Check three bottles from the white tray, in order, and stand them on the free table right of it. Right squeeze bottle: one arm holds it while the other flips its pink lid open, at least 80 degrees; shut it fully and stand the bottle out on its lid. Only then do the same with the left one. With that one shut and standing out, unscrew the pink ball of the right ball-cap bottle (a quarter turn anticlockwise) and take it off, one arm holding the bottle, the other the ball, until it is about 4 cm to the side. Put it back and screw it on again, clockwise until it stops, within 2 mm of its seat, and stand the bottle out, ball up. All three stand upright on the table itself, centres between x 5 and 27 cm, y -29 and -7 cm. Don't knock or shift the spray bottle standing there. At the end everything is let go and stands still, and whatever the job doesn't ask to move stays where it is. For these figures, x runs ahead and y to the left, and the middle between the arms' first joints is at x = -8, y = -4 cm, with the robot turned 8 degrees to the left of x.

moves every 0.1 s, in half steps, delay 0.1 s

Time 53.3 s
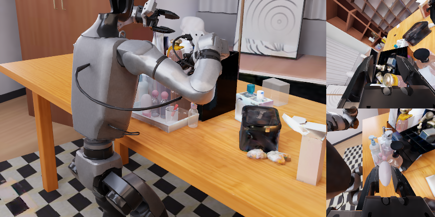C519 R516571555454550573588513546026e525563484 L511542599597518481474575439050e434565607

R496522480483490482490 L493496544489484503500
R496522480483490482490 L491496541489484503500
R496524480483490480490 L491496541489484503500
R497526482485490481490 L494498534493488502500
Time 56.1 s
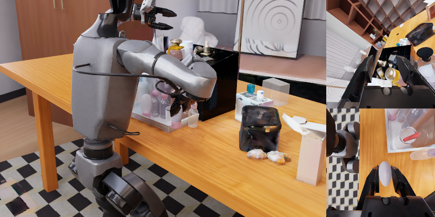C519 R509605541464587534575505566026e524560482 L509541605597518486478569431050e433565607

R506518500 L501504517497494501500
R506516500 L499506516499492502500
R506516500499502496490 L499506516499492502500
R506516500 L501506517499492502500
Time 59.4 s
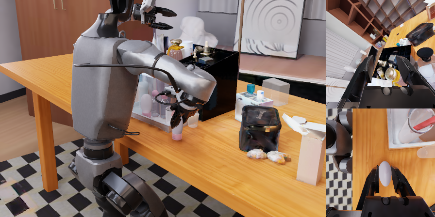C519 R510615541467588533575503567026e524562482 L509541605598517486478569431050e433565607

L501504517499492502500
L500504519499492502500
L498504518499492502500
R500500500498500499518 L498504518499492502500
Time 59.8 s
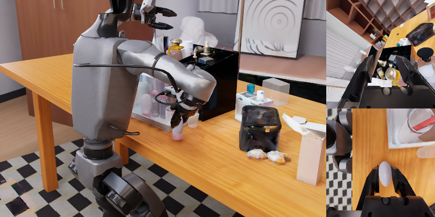C519 R510614541467588533575503567026e524562482 L509541605598518486478569431050e433565607

R498500499500500500518 L498504518499494502500
R510462488500498500512 L500504519499492502500
R518422476 L499504516499492502500
R507396490501488496500 L500504519499492502500
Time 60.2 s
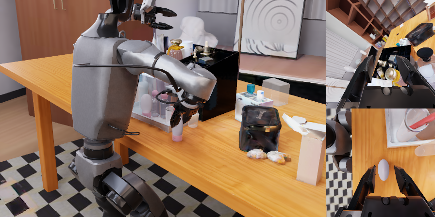C519 R512611540469589533575502566042e524560482 L509541605597518486478569431050e433565607

R484394510502478492500 L500504519499492502500
R466416535502468486500 L499504516500494500500
R460442536497468482500 L499504516500494500500
R453474544493468483490 L499504516500492500500
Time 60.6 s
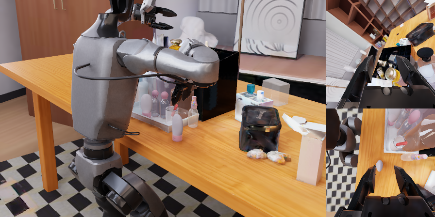C519 R510593544471590532565493576042e527551486 L509541605597518486478569431050e433565607

R456492541489470482490 L499502516499492502500
R458504548491470481494 L501504517497492501500
R462506553492472479500 L501504517499494502500
R479508535494484486500 L501504517499494502500
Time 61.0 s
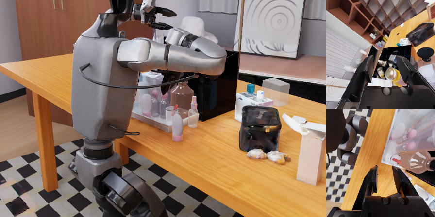C519 R501590553474593524544489589033e533551506 L509541605598517487478569431050e433565607

R483508541497486484500 L499504516499494502500
R478506552500482481500 L499504516499492502500
R477500547503482484500e484468566 L499504516499492502500
R481506548500484485500e478468558 L500504519499492502500
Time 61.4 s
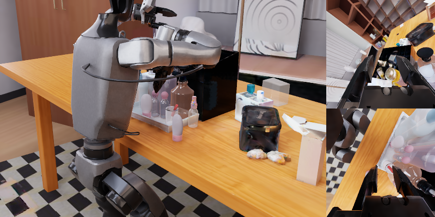C519 R495590561480596520529486595033e531548522 L509541605597518486478569431050e433565607

R477510547498484487500 L499504516500492500500
R469508551500480487500 L499504516500492500500
R486512546502488488500 L499502516500494500500
R492514539502492492500 L499502516499494502500
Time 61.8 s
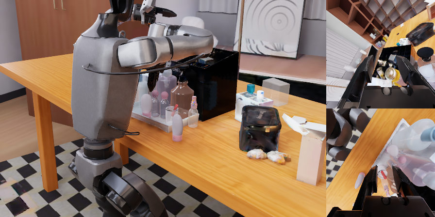C519 R490592568485597517518486597033e527544533 L509541605598518487478569431050e433565607

R493516536502494492500 L501502517499494502500
R494512532504496495500 L500504519499492502500
R495508530504496495500 L500506519499492502500
R496504526504498495500 L499506516499492502500
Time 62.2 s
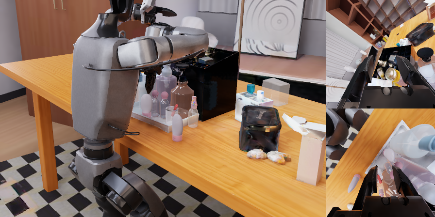C519 R488595573487598516513486598033e524544537 L509540605598517486478569431050e433565607

R498502518504498495500 L498506518497492501500
R501500517506498495500 L500504519497492501500
R501500517505498497500 L500504519499492502500
R498500518 L501504517499494502500
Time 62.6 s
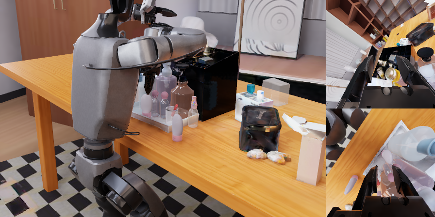C519 R487596575488598516512486598033e522545539 L509541605598517487478569431050e433565607

R498500518503498497500 L501506517499494502500
R498500518 L499504516499494502500
R500498515 L499504516499492502500
R501496511 L499504516499492502500
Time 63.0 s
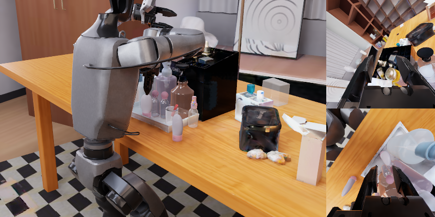C519 R486597576488598516511486598033e522545540 L509541605597517486478569431050e433565607

R503496509 L500504519499492502500
R503494509 L501504517499492502500
R503494509 L499504516499492502500
R502494507 L499504516499492502500
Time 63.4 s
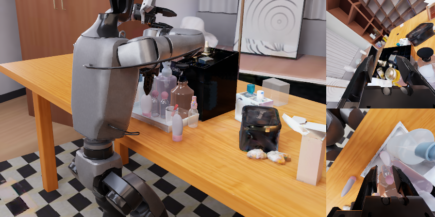C519 R486598576488598515511486598033e521545540 L509541605597518487478569431050e433565607

R502494507 L499504516500494500500
R502494507 L499504516500494500500
R504494508 L499502516500494500500
R501494509 L501502517499492502500
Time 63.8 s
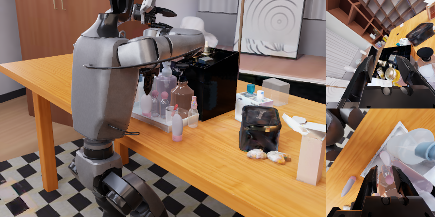C519 R486598577488598516511486598033e521545540 L509541605597518486478569431050e433565607

R502496507 L501504517499492502500
R502496507 L500506519497492501500
R502496507 L500506519497492501500
R503496505 L498504518499492502500
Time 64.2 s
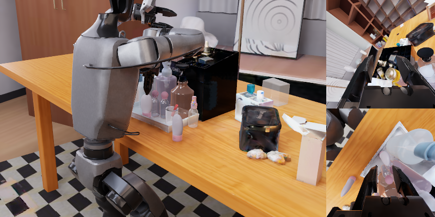C519 R486597577488598516511485598033e521545540 L509541605598518486478569431050e433565607

R503496505 L498504518499492502500
R503496505 L498504518499494502500
R503496505 L499502516499494502500
R503496505 L499502516499494502500
R501496504 L500502519500492500500
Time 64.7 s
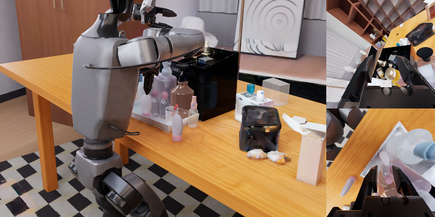C519 R487597577489598516511485598033e521545540 L509541605597518486478569431050e433565607

R501498504 L500504519499492502500
L500504519499492502500
L501504517497492501500
L500506519497492501500
L500504519499492502500
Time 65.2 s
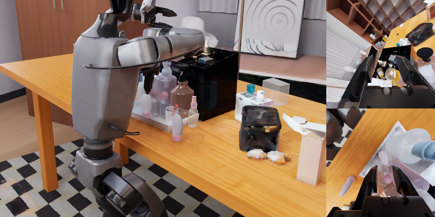C519 R487597577489598517510484598033e521545540 L509541605597518486478569431050e433565607

L499504516499492502500
L499504516499492502500
R497520503500496500500 L498504518499492502500
R494540506500494500500 L499504516500494500500
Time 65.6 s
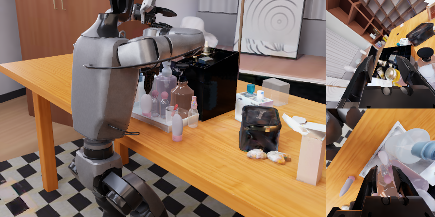C519 R487597578489598517510484598033e521545540 L509541605598518487478569431050e433565607

R494536506 L499504516500494500500
R496536505 L499504516500494500500
R496534505500498500500 L501504517499492502500
R494536505 L501504517497492501500
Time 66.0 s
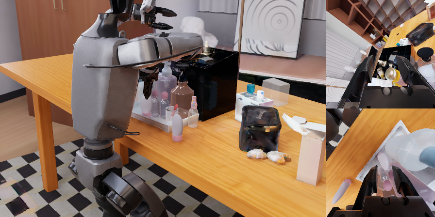C519 R486603579489598517508484598033e520548541 L509541605598517486478569431050e433565607

R497530503 L501504517497492501500
R497526503 L499506516499494502500
R497522501 L499504516499494502500
R497518501 L499504516499494502500
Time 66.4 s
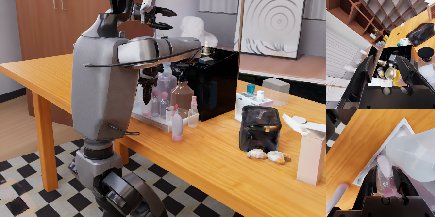C519 R485608580489598517507484598033e519551542 L509541605598517487478569431050e433565607

R498514499 L501504517499492502500
R498512499 L501504517499492502500
R496514499 L501504517499492502500
R496514499 L499504516499492502500
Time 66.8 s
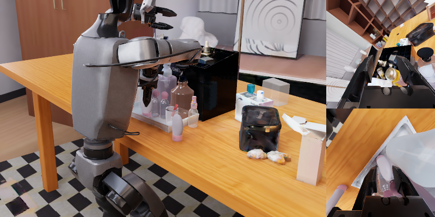C519 R485610580489598517507483598033e519553542 L509541605598518486478569431050e433565607

R496512499 L499504516499494502500
R498510499 L499504516499494502500
R496508499 L499504516500494500500
R497506497 L499504516500492500500
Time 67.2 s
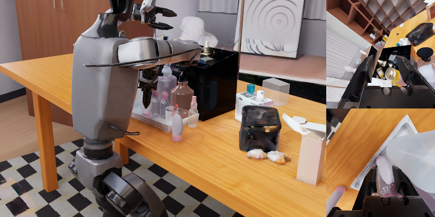C519 R485611581489598517507483598033e519553543 L509541605597518486478569431050e433565607

R497506497 L501504517499492502500
R497504497499500502480 L501502517499492502500
R497504497499500502480 L501504517499492502500
R497504497499500502486 L498506518499492502500
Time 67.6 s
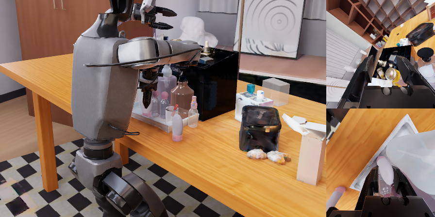C519 R485611581489598517507483598028e518554543 L509540605598517486478569431050e433565607

R497504497499500502486 L498504518499492502500
R497504497499500502486 L498504518499494502500
R497504497 L499504516499494502500
R497504497 L499504516499494502500
R497504497 L500504519499492502500
R497502497 L500504519500492500500
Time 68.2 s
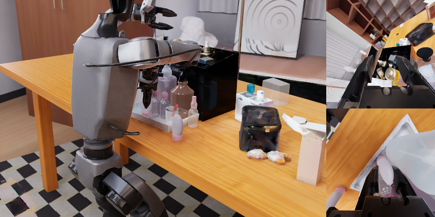C519 R485612581489598517507483598028e519554543 L509541605597518486478569431050e433565607

R497502497 L500504519499492502500
R497502497 L498504518499492502500
R497502497 L499504516497492501500
R497502497 L498504518497492501500
R497502497 L500504519499492502500
R499502497 L501504517499494502500
R499502497 L501504517499492502500
R499502497 L499504516499494502500
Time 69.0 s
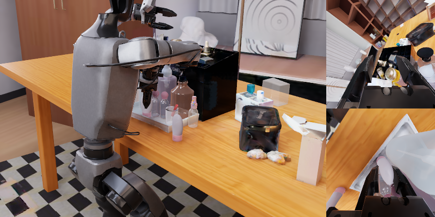C519 R485612581489598518507483598028e519554543 L509541605597518486478569431050e433565607

R497502497 L499504516499492502500
R501498498 L498504518499492502500
R502496501 L498504518500492500500
R502488501 L499504516500492500500
R500480500 L499502516500494500500
R502468501 L500502515499494502500
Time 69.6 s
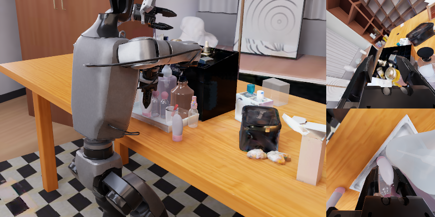C519 R485611581488598517507484598028e519554542 L509541605598518487478569431050e433565607

R504460501 L501504517499494502500
R502446494 L501504517499492502500
R495434488 L500506519499492502500
R497420484 L499504516499492502500
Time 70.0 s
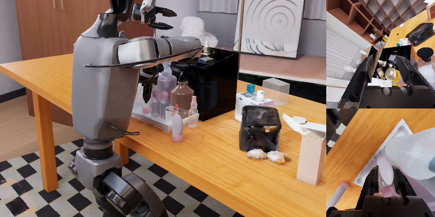C519 R485605580488598517507484598028e520550542 L509541605597518486478569431050e433565607

R500414481 L500504519497492501500
R505416483 L500504519497492501500
R505424485 L499504516499494502500
R502452492 L499504516499494502500
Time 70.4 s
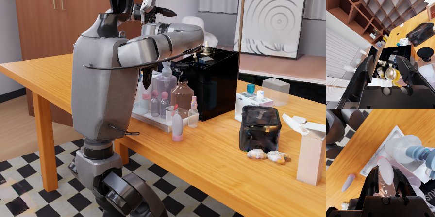C519 R486591577489598517507484598028e521542540 L509541605598518487478569431050e433565607

R501476498 L499504516500494500500
R500490500 L501504517500492500500
R502492501 L500502519500492500500
R501492503 L500502519497492501500
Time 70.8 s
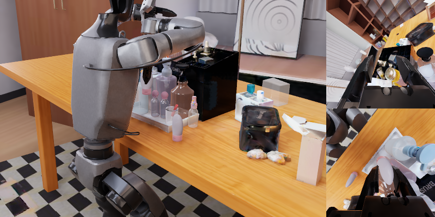C519 R486588576488598516507484599028e521539539 L509541605597518486478569431050e433565607

R503492503 L499504516497494501500
R501492503 L499504516499494502500
R501492503 L499504516499492502500
R501492503 L501504517499492502500
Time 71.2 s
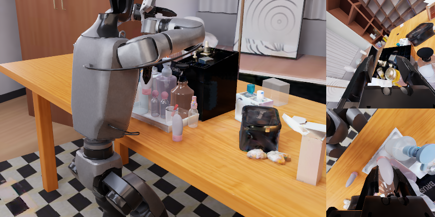C519 R485588576488598516507484599028e521539539 L509541605597517486478569431050e433565607

R501492503 L500504519499492502500
R501492503 L501504517499494502500
R501492503 L501504517499494502500
R502494501 L499504516499494502500
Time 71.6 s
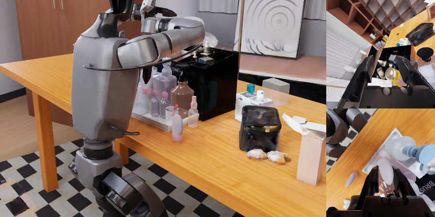C519 R485588576488598517507484599028e521539539 L509541605597518486478569431050e433565607

R502496501 L499504516499492502500
L499504516499492502500
L500504519499492502500
L499502516500492500500
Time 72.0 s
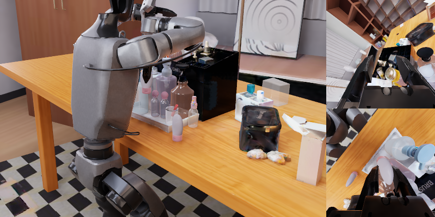C519 R485587576488598517507484598027e521538539 L509541605597518486478569431050e433565607

L499502516500492500500
R508492494502506507490 L499502516500492500500
R514484488503510516490 L498504518499494502500
R516480484504512522490 L500504519499494502500
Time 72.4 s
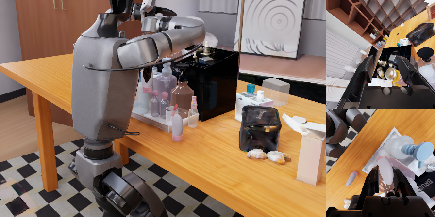C519 R487586576487597518509483598027e522538538 L509541605598517487478569431050e433565607

R508486488503508518490 L500504515
R504486487503508518490 L500504513
R507484483502510520490 L501504511
R512480481504512522490 L500504513
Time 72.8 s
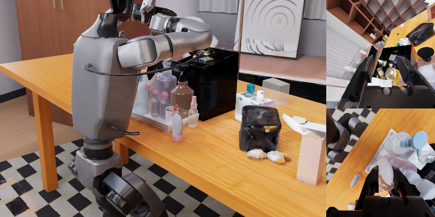C519 R489583573478595521519483597027e527540532 L509541605598518487478569431050e433565607

R509486486503508518490 L500504513
R509486486503508518490 L501504511
R509484486502510520490 L500504513
R514480483504514522490 L500504513
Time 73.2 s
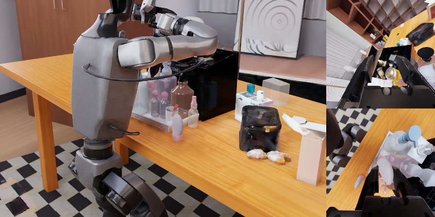C519 R492580571469592525528483595027e530543525 L509541605598517487478569431050e433565607

R506484487503508518490 L500504513
R509484486503508518490 L500504513
R510482487504510522490 L500504513
R514480483502512526490 L499504510
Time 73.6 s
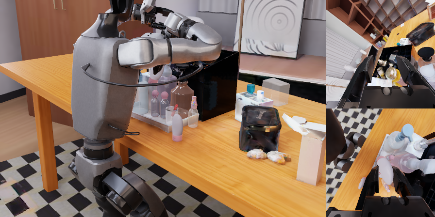C519 R494577569461587530537485592027e532545519 L509541606598518487479569431050e433565607

R505484489503506518490 L500502506
R509482492503508518490
R513482492504512522490
R518482491504516526490
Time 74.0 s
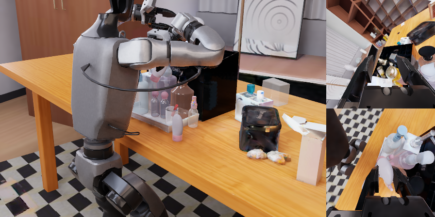C519 R497574567454582534544488589027e533547513 L509541607598518488479569430050e433565607

R517480493506516527490
R516476495506516529490
R516480497505514525490
R517480499504516526490 L499502491505502504500
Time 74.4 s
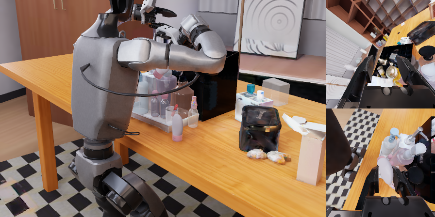C519 R500571565446573541555493583027e533550506 L509541607598518488479569430050e433564607

R520480498505518531490 L499504483509504505500
R517484499504514526490 L499504483509504505500
R518482502506516527490 L501506477510508507500
R520480504506518529490 L500506475512508508500
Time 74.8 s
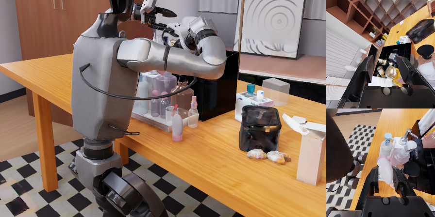C519 R503568565440563549563501577027e533553502 L509541605597521488476571434050e433563607

R516486503505514525490 L500506479510508507500
R517484505505514525490e495524494 L500508479510508507500
R521484507506518529490 L499508477512508508500
R519488506503516524490 L500506481511506505500
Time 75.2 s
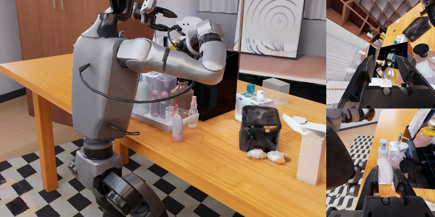C519 R507565566436553556570508571027e532556500 L509542602595526485471574439050e433561608

R519486506504516526490 L500506479510508507500
R520486510505518531490 L501508477512508508500
R515492507502514526490 L500506481511506505500
R516488509504514526490 L498510479510508507500
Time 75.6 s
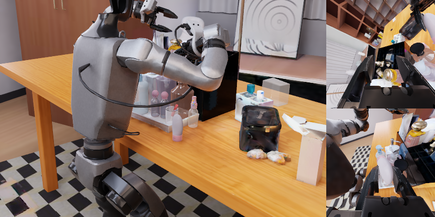C519 R511563567436541565576518563027e531560499 L509543598594531484466577446050e433559608

R520488510506516529490 L499508477512508508500
R516492509505514525490 L500506481510506507500
R516490509504514526490 L500508479510506507500
R518488510503516530490 L500510479510506509500
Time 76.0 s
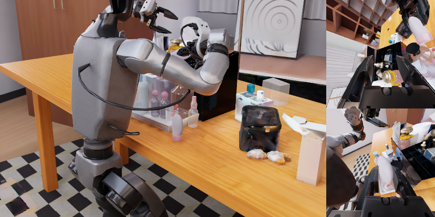C519 R514561569438530572578527556027e530563499 L509543595592535482461579453050e433557608

R515490507502514526490 L501508484508506507500
R517490507504514526490 L501510484508506507500
R518488510506516529490 L502510482510508507500
R514492509505512525490 L502508482510506507500
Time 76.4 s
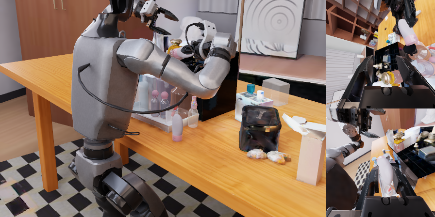C519 R518560571442519579579537549027e529566499 L509544592590540481456580459050e434555609

R512490508503512524490 L503510482510506507500
R514490509503514524490 L503512482508506509500
R512490508504512526490 L503512482508506509500
R513492506504510522490 L507514483506504506500
